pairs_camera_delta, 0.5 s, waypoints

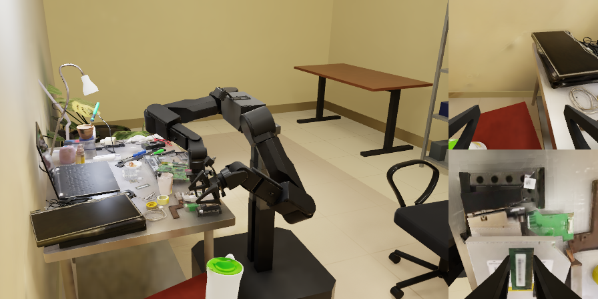R -102 181 1702, 4 99 17, -98 8 -20, 26. L -99 154 1420, -89 44 -14, -32 -35 88, 99. Base. Camera 806, 0 -94 -34

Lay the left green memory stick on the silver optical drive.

R: position x=-2 y=+2 z=-3 rotation rx=+0.0 ry=+0.3 rz=+0.3 grip=-10 | L: position x=+0 y=+0 z=+0 | base forward=+0 left=+0 turn_left=+0.0
